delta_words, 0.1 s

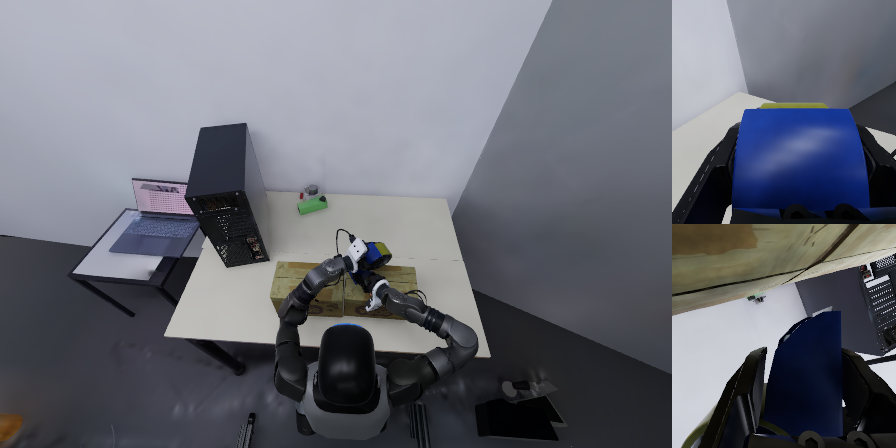R 77 827 464, -54 35 76, -83 -36 -43, 45. L 131 744 495, 88 12 45, 45 4 -89, 58. Camera 1055, -1 77 64, 100 1 0

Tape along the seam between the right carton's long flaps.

R right 0 close 21 L right 0 close 28
